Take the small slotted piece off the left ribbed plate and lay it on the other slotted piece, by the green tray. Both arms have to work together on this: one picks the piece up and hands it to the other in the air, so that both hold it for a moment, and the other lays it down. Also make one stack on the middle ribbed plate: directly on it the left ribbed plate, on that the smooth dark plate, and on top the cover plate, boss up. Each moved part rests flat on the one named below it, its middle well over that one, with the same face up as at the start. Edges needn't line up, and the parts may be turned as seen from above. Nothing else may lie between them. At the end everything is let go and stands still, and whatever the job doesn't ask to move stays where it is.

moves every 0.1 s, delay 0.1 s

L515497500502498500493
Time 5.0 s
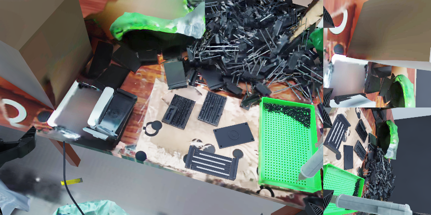C561 R556654283482528594598497520095e585602149 L415653328518556581598501478094e434651213

L529495499503497499493
L540494498503498498494
L525496498502498499500e508501491
L526496499503499499492e507501489
L529494497503497500493
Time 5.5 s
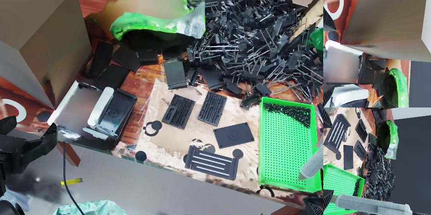C561 R556654283482528594598497520095e585602149 L427651327514551585599501483086e441652210

L540494497504497499494
L527496498503498499500
L526497497502499499492
L531495498502498499493
L538495497502499499495
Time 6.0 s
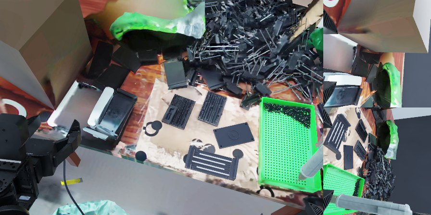C561 R556654283482528594598497520095e585602149 L443648327510547588599500488076e446653205

L525496497
L526498496501500500492
L531498496500499500493
L539498495500500499494
L525497497
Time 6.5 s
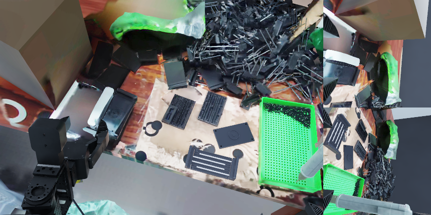C561 R556654283482528594598497520095e585602149 L458647325508545589600501491067e448652203

L525499495499502500492
L531499494497502500493
L538498494497503500495
L523497497
L524503499496503500492
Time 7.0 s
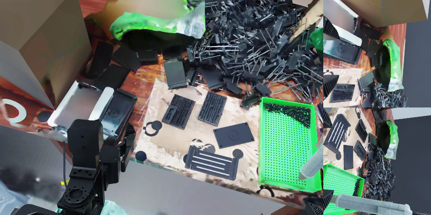C561 R556654283482528594598497520095e585602149 L472646322511548587599500487060e448652208

L531509500493505501492
L530507503493505502494
L519505502496502501500
L513511510495503501494
L520519515491506502495
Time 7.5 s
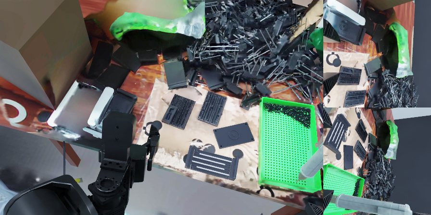C561 R556654283482528594598497520095e585602149 L487652323518559579598500478050e447651221

L521521519490507503500
L513513513494505502500e490493529
L509515514494505503500e488491528
L508522521492506503500
L511523523491507503500
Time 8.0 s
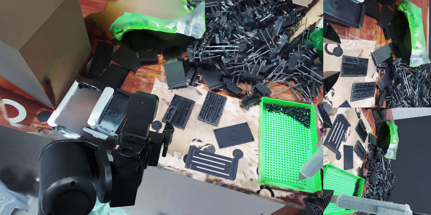C561 R556654283482528594598497520095e585602149 L494661330522569569595500469048e444647234

L507515516494504503500
L506513513495503502492
L508513512495504501492e484486523
L505512513496504502494e480485524
L501511511497503503500
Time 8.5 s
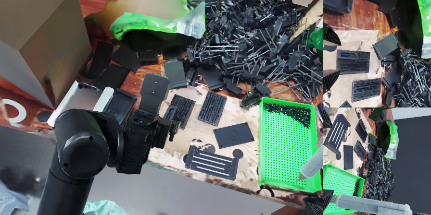C561 R556654283482528594598497520095e585602149 L498668338525576560593500462041e441642246

L504508508497502502500
L503506506
L503505505498501501500e486489513
L503505504e482487514
L497506507499501502500
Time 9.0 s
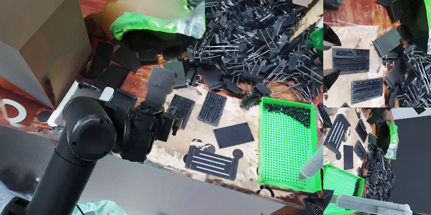C561 R556654283482528594598497520095e585602149 L500671341525579556592500460041e437637253

L502505504498502501500
L501504504
L501502502e492493507
Le492494505
L497501502
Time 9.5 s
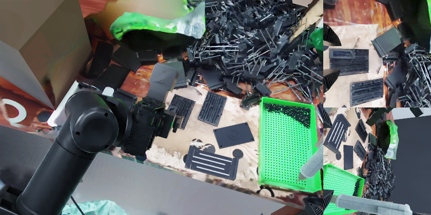C561 R556654283482528594598497520095e585602149 L500673342525580554591500458041e433634256

hold
hold
hold
hold
L500503500
L501506500500501500500
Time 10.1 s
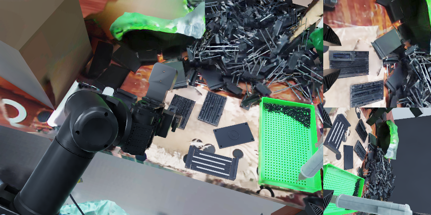C561 R556654283482528594598497520095e585602149 L501673342526580554591500458041e432632257

L500507500e488493505
L499505501e487491506
L497505502
L500506501
L500507501500501501500
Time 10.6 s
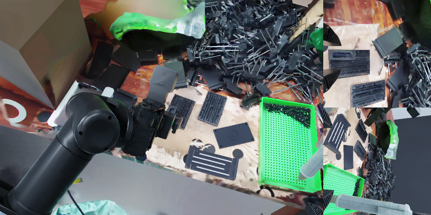C561 R556654283482528594598497520095e585602149 L501676342526580554590500457041e429631258

L499505500e492494504
L499504501e491493504
L498506502
L500507500
L499505500
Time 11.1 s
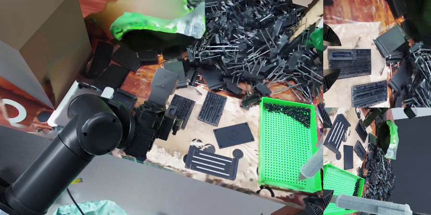C561 R556654283482528594598497520095e585602149 L501678343526580554590500457041e427629259

L499506500500501500500
L499507500
L499507501
L499505501
L500506500e496496503
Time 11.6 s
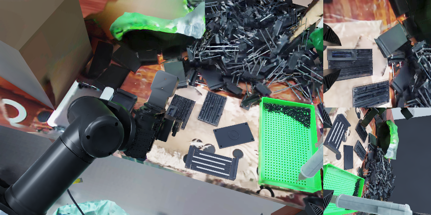C561 R556654283482528594598497520095e585602149 L501681343527580554590500456041e426629259

L500506500500501500500e495495503
L498507501
L499504501
L499504500
L499505500
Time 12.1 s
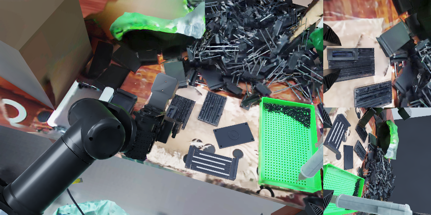C561 R556654283482528594598497520095e585602149 L502683343527580554589500455041e426629259

L499506500
L499507500
L499507499
L500500500500500500500
L500500500
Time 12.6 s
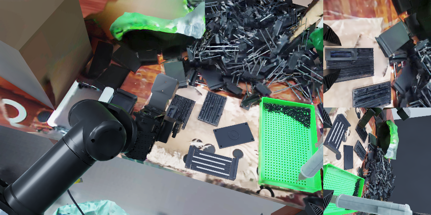C561 R556654283482528594598497520095e585602149 L502684344528579554589500455041e426628259

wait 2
L499494500
L499488500
L499482503
L499481505
L499488504
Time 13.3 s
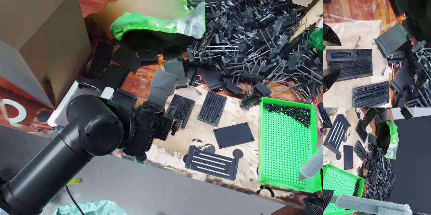C561 R556654283482528594598497520095e585602149 L501679344527580553589500455041e425628260

L501494502
hold
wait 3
L500507499
L499515498
L499518496
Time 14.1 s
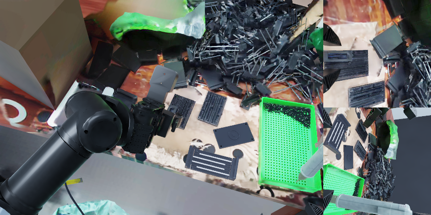C561 R556654283482528594598497520095e585602149 L501680344528579554589500455041e425627260

L498515498
L498508500499499501469
L498504500499499501469
L500502500500500500477
L498501500500500500490
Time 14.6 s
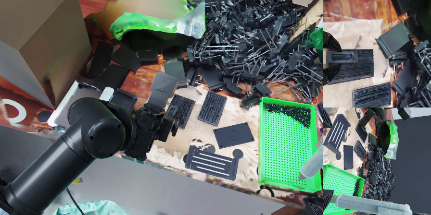C561 R556654283482528594598497520095e585602149 L501683344527580554589500455020e426628259

L498501500500500501490
L499501500500500501490
L500496500
L500491499
L500479500
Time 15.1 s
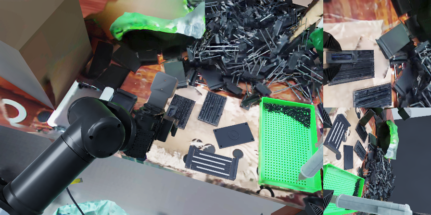C561 R556654283482528594598497520095e585602149 L501682343526581553589501455020e426628260

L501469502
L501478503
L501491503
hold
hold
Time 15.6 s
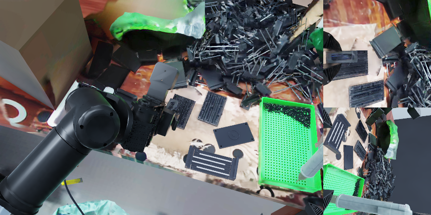C561 R555655283481529594598498521095e587604151 L501675343528580553588500453020e424624262

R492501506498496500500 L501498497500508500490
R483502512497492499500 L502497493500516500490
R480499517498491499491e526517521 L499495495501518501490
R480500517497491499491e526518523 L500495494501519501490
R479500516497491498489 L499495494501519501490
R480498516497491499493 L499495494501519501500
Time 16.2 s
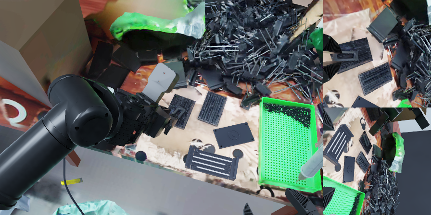C561 R545657290467536587593498536084e594610158 L502673339545580540567499426010e417618264

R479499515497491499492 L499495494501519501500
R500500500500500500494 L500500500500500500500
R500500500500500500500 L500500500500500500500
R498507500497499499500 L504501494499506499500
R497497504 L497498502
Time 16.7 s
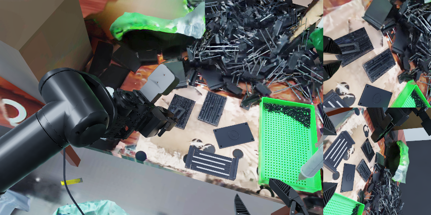C561 R543657292464539585592498540078e597615162 L502673338548580535559499419009e414613266

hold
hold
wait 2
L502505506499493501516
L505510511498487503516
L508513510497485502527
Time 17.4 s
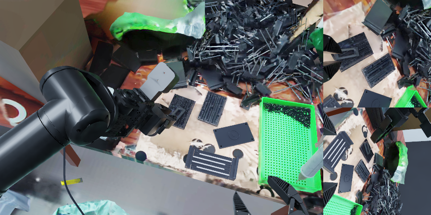C561 R542657292464539585592498540078e597615163 L503675341541582540568501427024e418615266

L506513511497484502520
L503518506497491501513
L502521500498498500505
L498519499
L500514498
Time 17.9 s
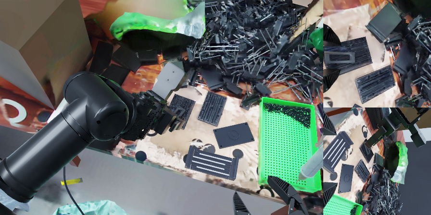C561 R542657292464539585592498540078e597615163 L504683344536583542576501435040e425619267

L500507499499500500469
L500503499500500500469
L501502500500500500477
L500502499500500500490
L500502499499499500490
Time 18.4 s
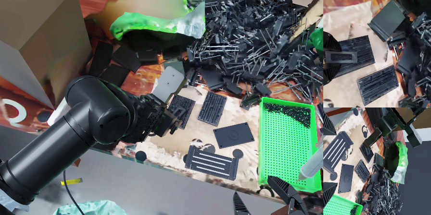C561 R542657292464539585592498540078e597615163 L505684344536583542576501435020e426620266

L500502499499499500490
L500497499
L499492499
L500479500
L501468502
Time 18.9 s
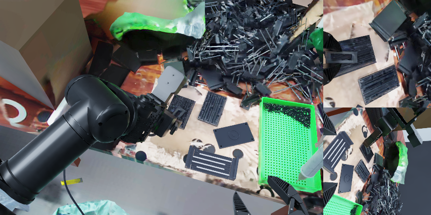C561 R542657292464539585592498540078e597615163 L504681342535584541576500435020e426620267

L502476504
L502490503
L501498500
hold
hold
L501498500
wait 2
